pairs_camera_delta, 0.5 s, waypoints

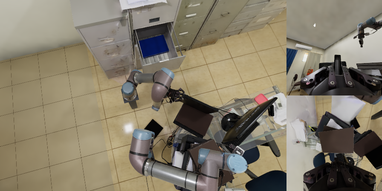R 504 406 901, 33 37 87, -26 -85 46, 1. L 369 16 1262, 81 27 -52, -43 88 -21, 22. Camera 2306, 0 -24 -97

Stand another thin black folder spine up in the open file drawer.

R: position x=+0 y=+0 z=+0 grip=-1 | L: position x=-1 y=+1 z=-1 rotation rx=+0.2 ry=+0.1 rz=+0.0 grip=-18
